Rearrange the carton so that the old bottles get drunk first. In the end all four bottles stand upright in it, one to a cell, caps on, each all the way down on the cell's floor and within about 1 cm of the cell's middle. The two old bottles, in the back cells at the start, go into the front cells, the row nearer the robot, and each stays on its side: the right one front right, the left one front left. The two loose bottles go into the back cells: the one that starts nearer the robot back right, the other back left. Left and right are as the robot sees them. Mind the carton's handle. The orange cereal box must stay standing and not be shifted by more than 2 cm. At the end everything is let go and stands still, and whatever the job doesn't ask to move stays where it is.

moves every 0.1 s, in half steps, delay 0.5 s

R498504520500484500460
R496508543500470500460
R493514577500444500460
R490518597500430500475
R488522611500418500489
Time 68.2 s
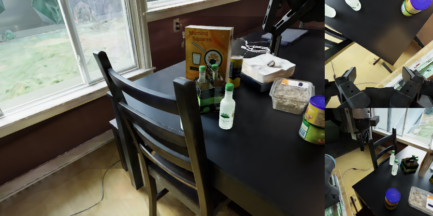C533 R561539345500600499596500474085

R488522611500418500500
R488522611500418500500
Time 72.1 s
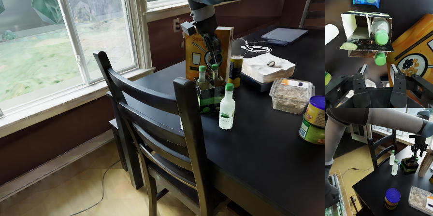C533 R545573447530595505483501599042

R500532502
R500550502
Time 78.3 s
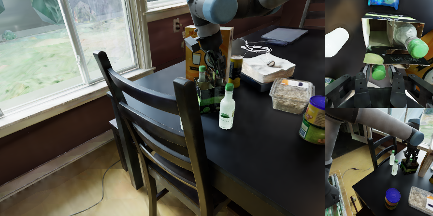C533 R547584434530595505483500599036

R483424515
R451450540500500500507
R425480561500500500507
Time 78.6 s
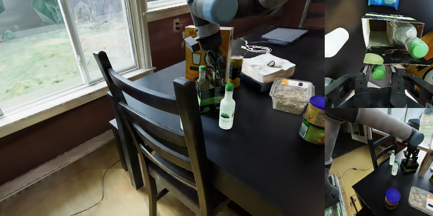C533 R547584434530595505483500599035

R423508561500500500506
R442510547
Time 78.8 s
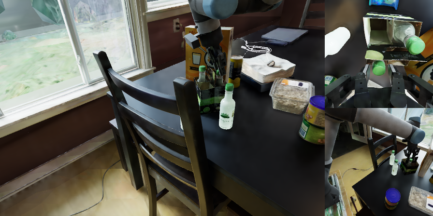C533 R547580434530595505483500599035

R470506523
R485502509
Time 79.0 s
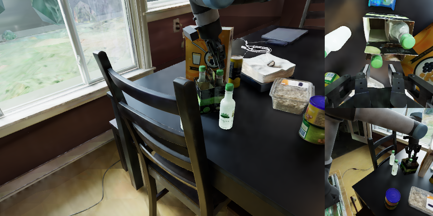C533 R545573435530595505483500599036

R496500498
hold
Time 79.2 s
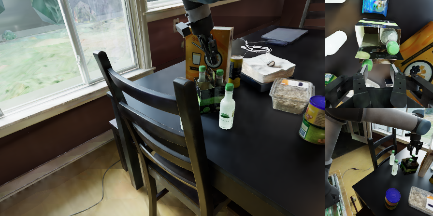C533 R539573441530595505483501599043

hold
hold
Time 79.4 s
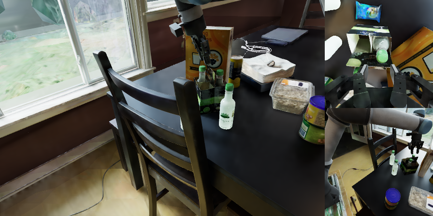C533 R534573445530595505483501599043

hold
hold
